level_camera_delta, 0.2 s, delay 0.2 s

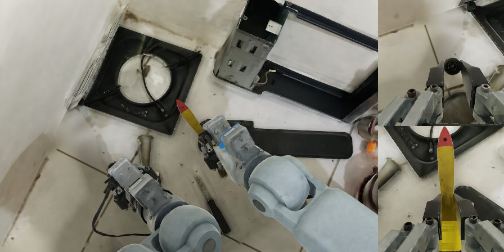R 31 1114 296, -38 78 49, 79 0 61, 15. L -153 1091 222, -53 68 51, 71 1 71, 19. Camera 1188, 0 96 27, 100 0 0

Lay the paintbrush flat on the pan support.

R465501555497498498485 L540495483497529498481
